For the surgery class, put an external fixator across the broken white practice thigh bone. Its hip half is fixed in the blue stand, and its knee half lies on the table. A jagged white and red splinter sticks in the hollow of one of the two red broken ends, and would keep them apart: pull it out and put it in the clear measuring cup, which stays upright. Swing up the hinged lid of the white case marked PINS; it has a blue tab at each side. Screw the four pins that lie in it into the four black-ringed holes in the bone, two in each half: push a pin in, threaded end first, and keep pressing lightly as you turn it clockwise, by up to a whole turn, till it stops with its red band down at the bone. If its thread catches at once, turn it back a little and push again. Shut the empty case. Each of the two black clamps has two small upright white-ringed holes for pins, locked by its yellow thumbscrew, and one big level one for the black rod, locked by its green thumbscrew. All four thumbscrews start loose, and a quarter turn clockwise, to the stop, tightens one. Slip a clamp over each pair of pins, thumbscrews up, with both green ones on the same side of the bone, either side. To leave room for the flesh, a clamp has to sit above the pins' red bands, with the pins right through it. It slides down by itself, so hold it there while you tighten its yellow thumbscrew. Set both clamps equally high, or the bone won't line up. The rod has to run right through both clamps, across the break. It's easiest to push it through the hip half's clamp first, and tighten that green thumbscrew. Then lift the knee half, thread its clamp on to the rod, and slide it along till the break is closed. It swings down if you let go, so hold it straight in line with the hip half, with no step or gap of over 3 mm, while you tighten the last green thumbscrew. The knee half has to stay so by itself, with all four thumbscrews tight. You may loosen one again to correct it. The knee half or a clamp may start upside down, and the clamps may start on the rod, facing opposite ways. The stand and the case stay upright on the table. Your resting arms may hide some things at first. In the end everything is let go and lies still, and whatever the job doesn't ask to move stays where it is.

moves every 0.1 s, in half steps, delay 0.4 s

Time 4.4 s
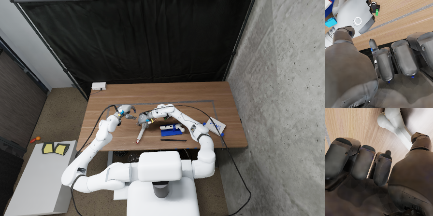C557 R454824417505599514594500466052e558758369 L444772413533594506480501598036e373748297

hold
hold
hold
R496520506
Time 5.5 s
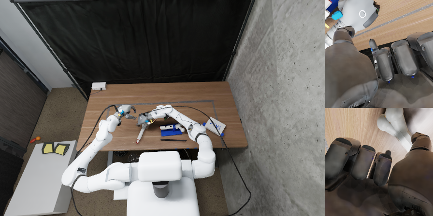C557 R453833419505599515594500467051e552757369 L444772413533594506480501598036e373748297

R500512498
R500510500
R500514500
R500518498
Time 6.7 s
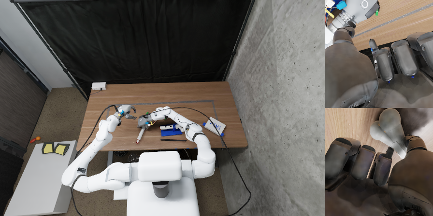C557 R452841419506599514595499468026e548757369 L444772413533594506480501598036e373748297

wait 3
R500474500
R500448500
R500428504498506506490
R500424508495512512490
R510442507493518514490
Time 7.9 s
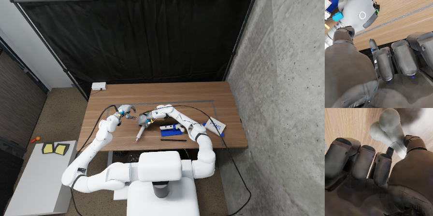C557 R454829419503599510592501461026e556759368 L444772413533594506480501598036e373748297

R522468501485532519490
R522468501485532519490
R522468499485532519490
R522468499485532519490
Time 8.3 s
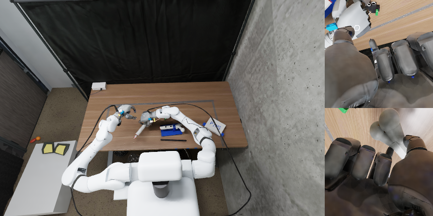C557 R458823419494600501583506444026e565765362 L444772413533594506480501598036e373748297

R522468499485532519490
R522468499485530519490
R522468499485530519490
R524468501485532519490
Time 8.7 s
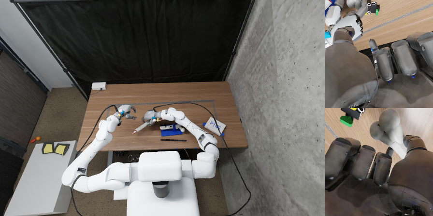C557 R462818419481598493567508426026e574771353 L444772413533594506480501598036e373748297

R524468499485532519490
R524466499485532519490
R522466499487532521490
R522466499487532521490
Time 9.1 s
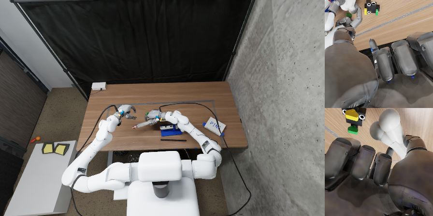C557 R467813419465593488546505411026e579777342 L444772413533594506480501598036e373748297

R524468497485532519490
R514476501491520512490
R502484500498506506490
R498490504
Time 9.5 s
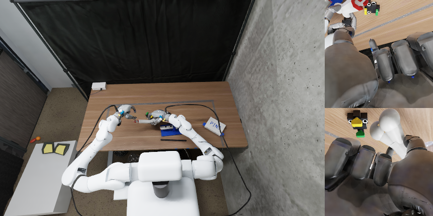C557 R471808418453587488527501404026e581781333 L444772413533594506480501598036e373748297

R500490506
R500490506
R500490506
R500492504
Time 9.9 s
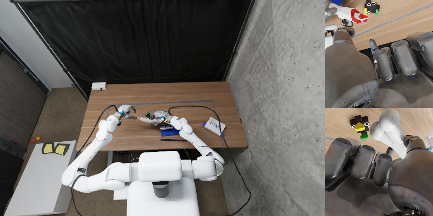C557 R473806418448584488519498402026e582783328 L444772413533594506480501598036e373748297

R500496502
hold
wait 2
L502522504498502502500
L504538506
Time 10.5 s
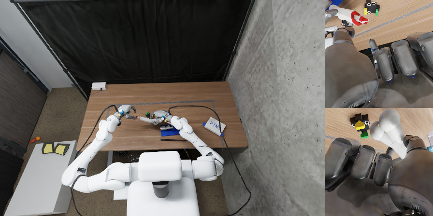C557 R473805418447584488519498402026e582783328 L444772413533594506480501598036e373748297

L502536506
L504530504498500502500
L504528504
L502522502e506516504
L500518502e508518502
L504516502
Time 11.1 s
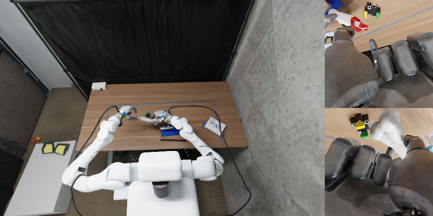C557 R473805418447584488519498402026e582783328 L445778414532595505481501598036e373749298

L504516502
L504516502
L502516502
L502516502
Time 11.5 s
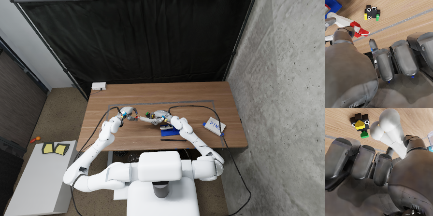C557 R473805418447584488519498402026e582783328 L445782415532595505481501598036e374750298

L500512500
L500506500498498500464
L498502502498498500464
L498500502500500500490e504508500
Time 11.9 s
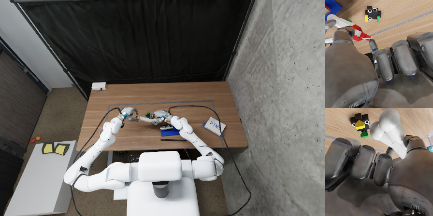C557 R473805418447584488519498402026e582783328 L446785415532595505481501598036e374751299

L498500500500500500490e504508498
L498500500500500500490
hold
hold
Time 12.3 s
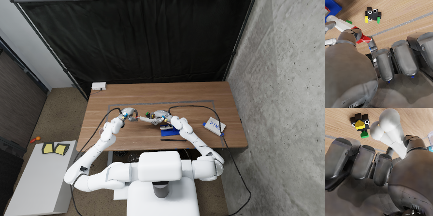C557 R473805418447584488519498402026e582783328 L447785415532595504481502598013e374751299

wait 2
L488490499
L476480497
L470472494
L468472494
L462470494
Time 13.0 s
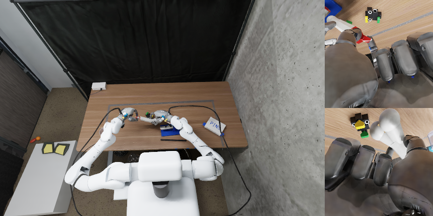C557 R473805418447584488519498402026e582783328 L446785415532595504481502598013e374752298

L456468494502500502490
L440486495503504512490
L430510494505510520490
L436520496503510520490
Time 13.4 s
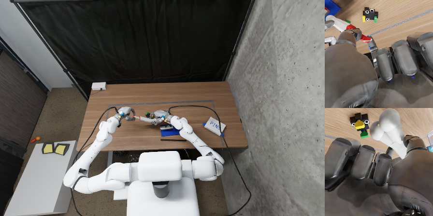C557 R473805418447584488519498402026e582783328 L440780413532595504482502598013e374751295

L436524494503510520490
L432526494505512524490
L434526494505510522490
L436526494505512522490
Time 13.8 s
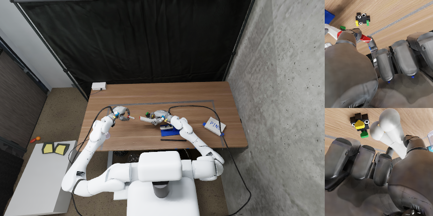C557 R473805418447584488519498402026e582783328 L429779412521598505487498599013e374750290

L434528492505514522490
L436528494505510522490
L434526494505510522490
L434528492505514522490
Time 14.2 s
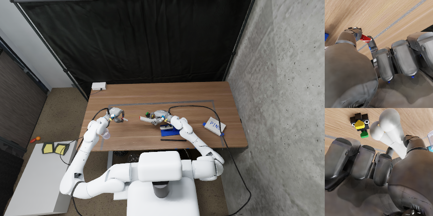C557 R473805418447584488519498402026e582783328 L416784411505600508497492600013e373748287

L436526494505512522490
L436526494505510522490
L434526492505512524490
L438524493503512520490
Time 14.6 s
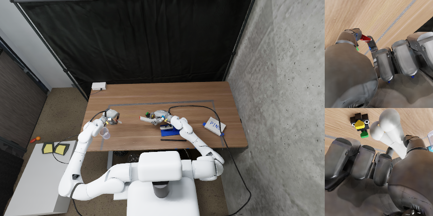C557 R473805418447584488519498402026e582783328 L403790410490599512508489599013e373747284

L438524493503512520490
L436524494505512522490
L442524493505510520490
L466514496503506512490
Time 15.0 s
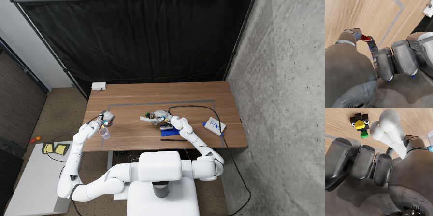C557 R473805418447584488519498402026e582783328 L391795409475595517519488597013e373746283

L474512497502506508490
L474512499501508510490
L470512496501506510490
L478508497502504508490
